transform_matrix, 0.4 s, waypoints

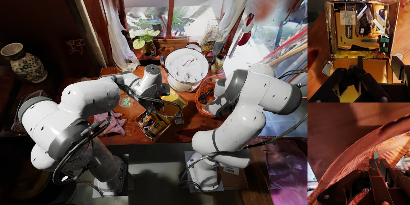R 347 -462 35, -2 -23 -97, 27 94 -23, 14. L 312 8 200, -1 0 -100, 74 67 0, 54. Camera -181 28 1105, 50 -2 -87, -5 -100 0
right matrix: -0.963 0.268 -0.018 0.347 0.264 0.936 -0.234 -0.462 -0.046 -0.230 -0.972 0.035; gripper: 0.014
left matrix: -0.672 0.740 -0.005 0.312 0.740 0.672 0.000 0.008 0.003 -0.004 -1.000 0.200; gripper: 0.054

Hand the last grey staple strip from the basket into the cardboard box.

right matrix: -0.963 0.268 -0.008 0.348 0.264 0.942 -0.207 -0.460 -0.048 -0.202 -0.978 0.022; gripper: 0.015
left matrix: -0.671 0.741 -0.006 0.312 0.741 0.671 -0.001 0.008 0.003 -0.005 -1.000 0.199
